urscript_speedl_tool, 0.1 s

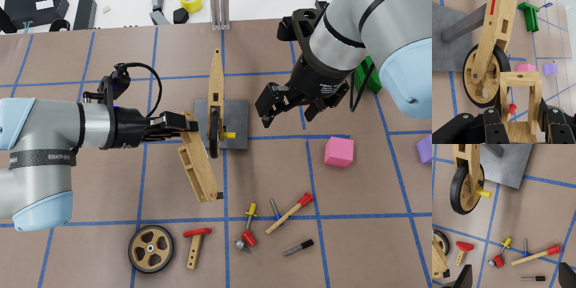R 106 488 263, -22 97 -9, 94 23 24, 88. L -89 539 277, 76 60 26, 64 -76 -11, 37. Camera 801, -5 91 41, 100 6 0

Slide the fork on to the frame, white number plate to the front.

speedl(in_tool([-0.005, -0.210, 0.129, 0.50, -0.09, -0.58]), a=5) # right
rq_move(0) # right
speedl(in_tool([0.000, 0.000, 0.000, 0.00, 0.00, 0.00]), a=5) # left
rq_move(255) # left
